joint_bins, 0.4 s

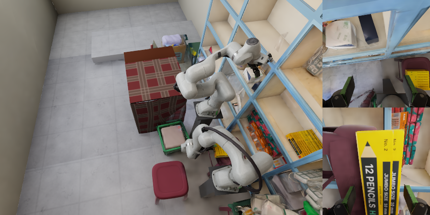R joints 115 99 8 -77 -64 87 90, 29 35 -389, 99 -2 -10, 10 0 100, 88. L joints 9 -87 7 -165 3 106 13, 246 369 291, 48 4 -88, 0 -100 -4, 88. Camera -555 -489 1264, 5 53 -85, 100 -9 0

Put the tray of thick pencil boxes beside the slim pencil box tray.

127 127 128 125 127 130 129 137 128 128 128 128 128 128 128 255
